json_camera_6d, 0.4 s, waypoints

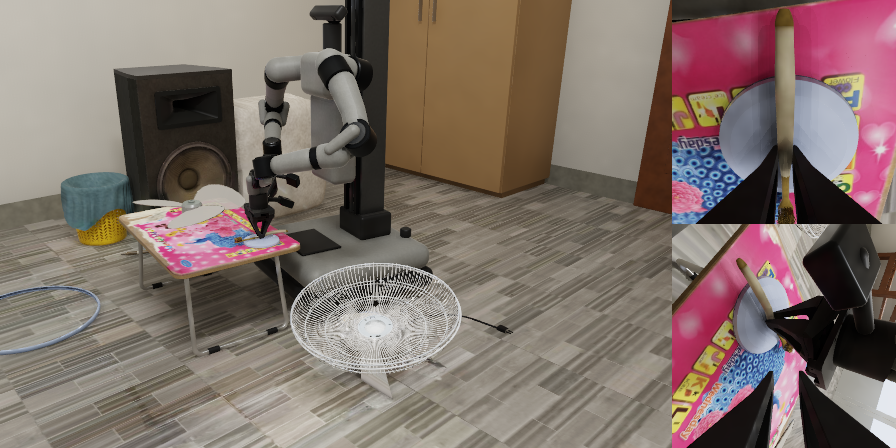R -231 -71 1872, -4 82 -57, -3 -57 -82, 19. L -231 32 1817, 2 93 36, 46 31 -83, 11. Base. Camera 968, 0 -94 -34
{"right": {"position": [-0.231, -0.071, 1.872], "rotation": [0.999, 0.018, -0.051, -0.031, -0.571, -0.821], "gripper": 0.019}, "left": {"position": [-0.231, 0.032, 1.817], "rotation": [0.888, -0.178, 0.425, 0.460, 0.309, -0.832], "gripper": 0.011}, "base": [0.000, 0.000, 0.000]}

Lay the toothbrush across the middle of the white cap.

{"right": {"position": [-0.231, -0.071, 1.873], "rotation": [0.998, 0.022, -0.051, -0.030, -0.567, -0.823], "gripper": 0.020}, "left": {"position": [-0.230, 0.032, 1.818], "rotation": [0.885, -0.177, 0.430, 0.464, 0.301, -0.833], "gripper": 0.026}, "base": [0.000, 0.000, 0.000]}
